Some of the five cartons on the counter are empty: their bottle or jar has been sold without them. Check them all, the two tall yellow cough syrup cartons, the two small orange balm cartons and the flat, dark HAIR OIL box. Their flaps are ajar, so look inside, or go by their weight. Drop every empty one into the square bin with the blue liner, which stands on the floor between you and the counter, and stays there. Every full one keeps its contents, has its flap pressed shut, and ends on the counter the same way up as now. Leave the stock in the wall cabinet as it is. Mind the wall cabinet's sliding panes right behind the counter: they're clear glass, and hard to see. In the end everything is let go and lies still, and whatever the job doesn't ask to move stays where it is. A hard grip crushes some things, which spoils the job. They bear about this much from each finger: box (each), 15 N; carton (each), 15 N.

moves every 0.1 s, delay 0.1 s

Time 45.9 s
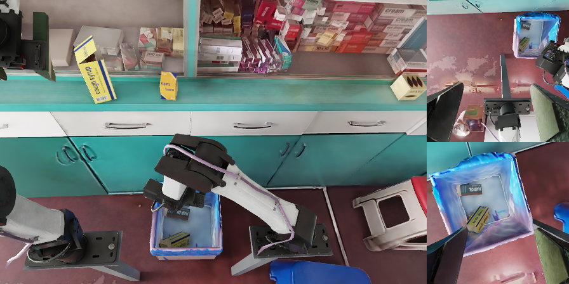C558 R503735336527574562596486475087 L422598343499588548600499503087

R517477509 L508515524511494503460
R531457517 L512521536518490505460
R529437528503501505500 L512517548526486507460
R524425539505502510500 L509512556531483508460
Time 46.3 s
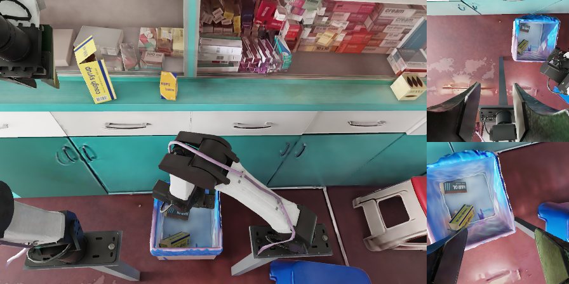C558 R515731335532574559595477478087 L427608347497587550600500505032

R522424541505500510500 L506509562534481507478
R526428537505499508500 L506506565535480507500
R531432534503498506500 L506505565536480507500
R534433531502497506500 L506502564537480507500
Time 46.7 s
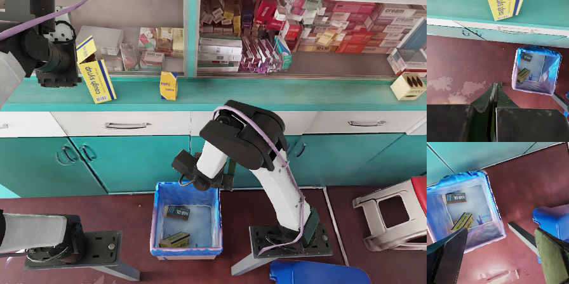C558 R526711344531574560595481474087 L431619358487576563599505515000

R535433530502497506500 L506500564538480506500
R537433528501496505500 L504498559535481505500
R540435525500495503500 L503498553532482504500
R543437521498495501500 L499490537525486502500
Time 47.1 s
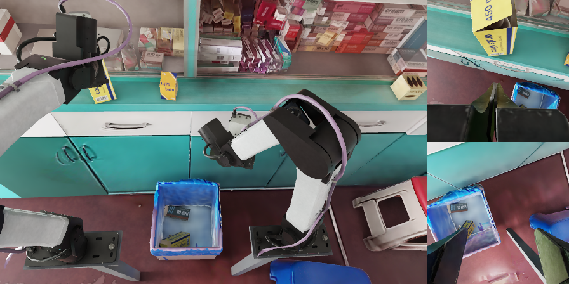C558 R539689354529573562595486471087 L436627373473557578596506529000

R545439518497494500500 L496483524519489500500
R542441517497494501500 L495480515514492499500
R537438521499494502500 L497485509510494500500
R526446520501494503500 L498489507508496500500
